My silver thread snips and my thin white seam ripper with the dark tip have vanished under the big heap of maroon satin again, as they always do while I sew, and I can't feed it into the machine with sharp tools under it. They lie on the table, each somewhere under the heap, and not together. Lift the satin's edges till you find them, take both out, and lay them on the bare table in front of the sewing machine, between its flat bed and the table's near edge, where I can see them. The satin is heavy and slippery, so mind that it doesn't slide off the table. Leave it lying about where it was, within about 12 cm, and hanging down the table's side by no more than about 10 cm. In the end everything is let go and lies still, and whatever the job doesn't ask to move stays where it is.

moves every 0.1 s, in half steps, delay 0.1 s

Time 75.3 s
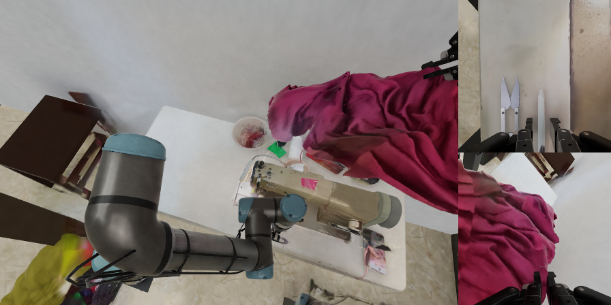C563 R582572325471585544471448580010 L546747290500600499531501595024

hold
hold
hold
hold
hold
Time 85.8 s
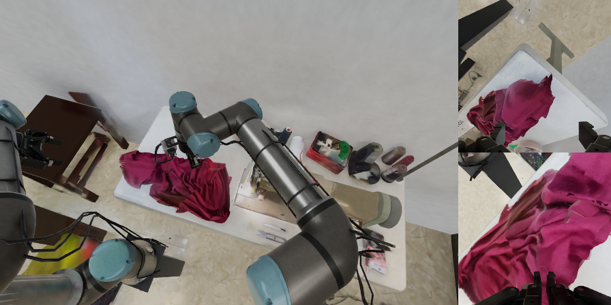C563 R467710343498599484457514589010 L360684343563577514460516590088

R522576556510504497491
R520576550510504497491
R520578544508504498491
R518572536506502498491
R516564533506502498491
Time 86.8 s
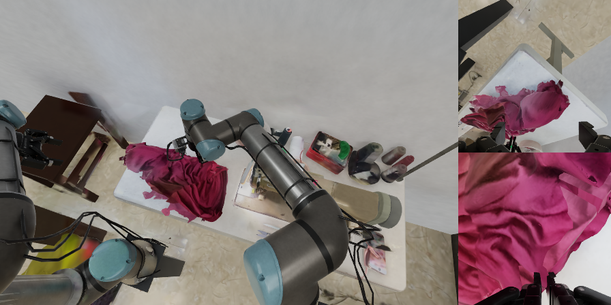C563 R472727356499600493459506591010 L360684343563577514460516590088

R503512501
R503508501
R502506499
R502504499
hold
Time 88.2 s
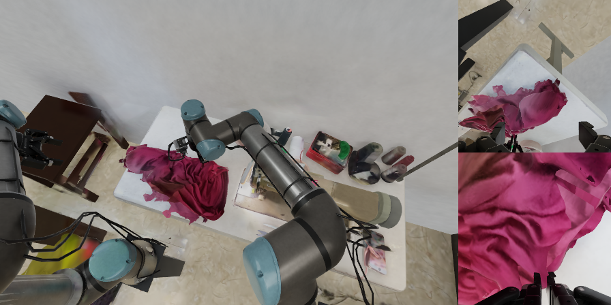C563 R473729357500600493459507591010 L360684343563577514460516590088

R524486564490502503491
R527486573489502504491
R528484577489500504491
R529484579489500504491
R525484568490500503491
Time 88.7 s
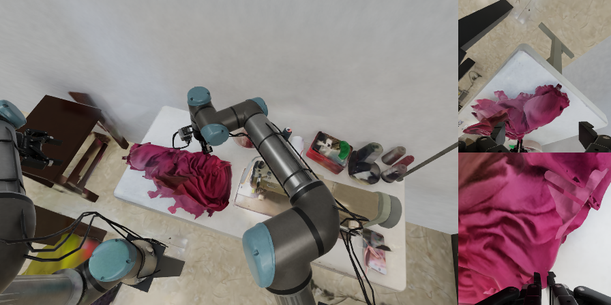C563 R476727367498599488460511591010 L360684343563577514460516590088

R522488556490500503491
R514490540494500502491
R510494524
R504496513
R502498506
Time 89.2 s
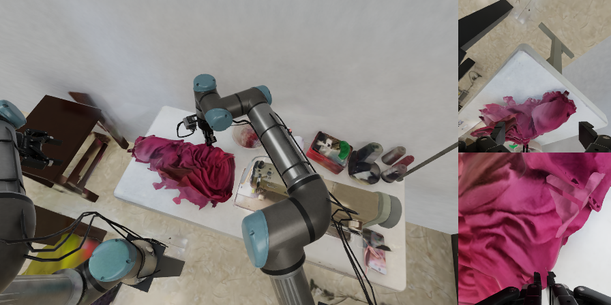C563 R479725375497599483459514590010 L360684343563577514460516590088

hold
hold
hold
hold
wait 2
R500500500500500500514
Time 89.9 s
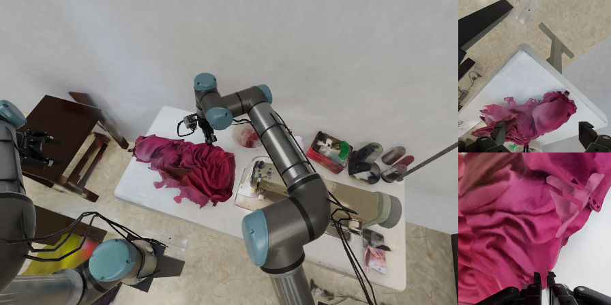C563 R479725375497599483459514590010 L360684343563577514460516590088

R500498500500500500510
R500498500500500500528
R500498500500500500528
R500488500500500500527
R500478500500500500524
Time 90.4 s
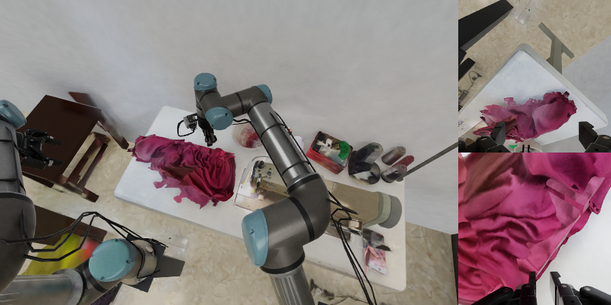C563 R479725375497599483459514590026 L360684343563577514460516590088

R500444500500500500525
R500412500500500500521
R507372496500500500530
R514344490500500500529
R532326473499500498525
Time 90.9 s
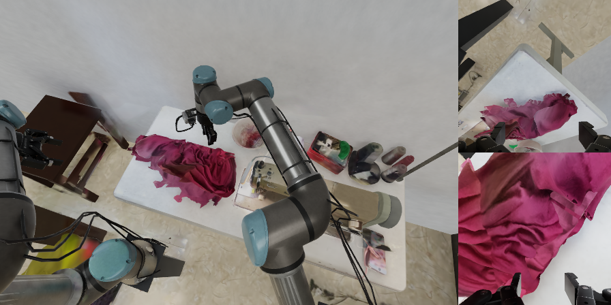C563 R479713375497599483459514590058 L360684343563577514460516590088

R546314460499500498523
R555316454499500498516
R559322453500500500513
R548358460500500500509
R540390467500500500507
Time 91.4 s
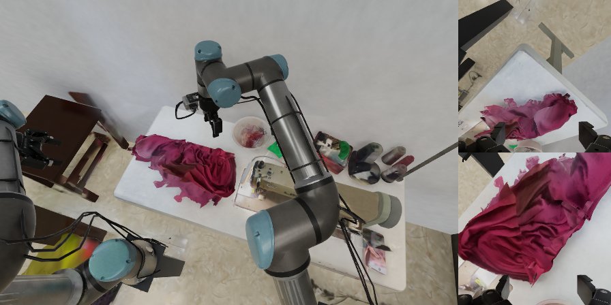C563 R485689370497598483460515590083 L360684343563577514460516590088

R526428477
R517456486
R508474493
R505486496
R501492497
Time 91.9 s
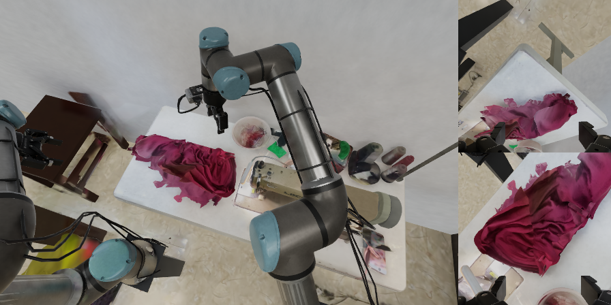C563 R489678367497598483460515590088 L360684343563577514460516590088

R501496497
hold
hold
hold
hold
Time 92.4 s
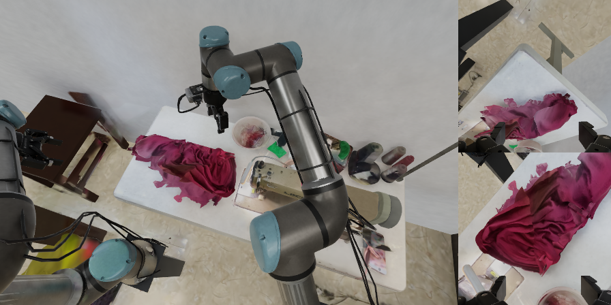C563 R489677367497599483460515590088 L360684343563577514460516590088

hold
hold
hold
hold
hold
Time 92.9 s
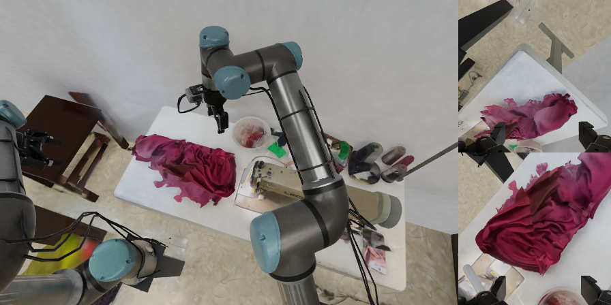C563 R489678367497599483460515590088 L360684343563577514460516590088

hold
hold
hold
hold
hold
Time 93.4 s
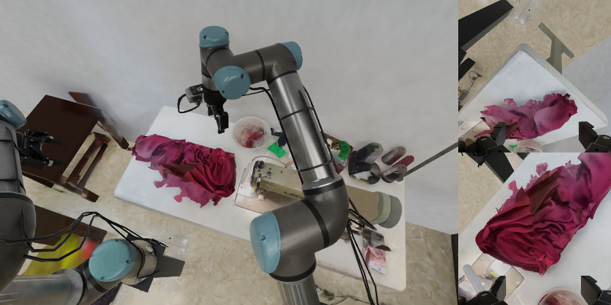C563 R489678367497599483460515590088 L360684343563577514460516590088

hold
